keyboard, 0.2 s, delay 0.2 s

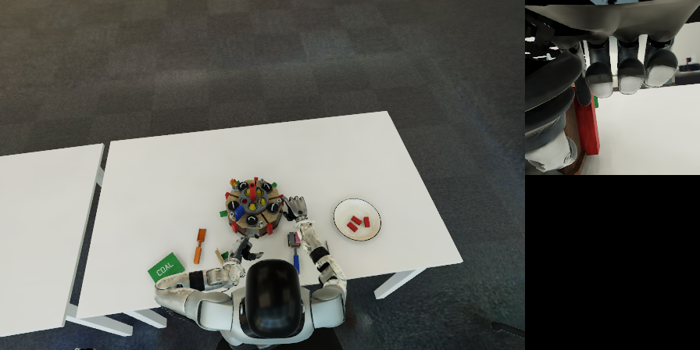R 67 1067 562, -36 82 44, 9 50 -86, 38, tips -14 -71 137, -15 -123 135, 2 -82 86, 16 -84 82, 28 -86 76. L -35 1009 377, 88 40 25, -27 -1 96, 50, tips 13 66 138, 10 130 135, 17 82 84, 30 83 78, 44 87 71. Camera 1121, -2 83 56, 100 2 0

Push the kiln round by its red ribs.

R> w6 q2 x2 L> z3
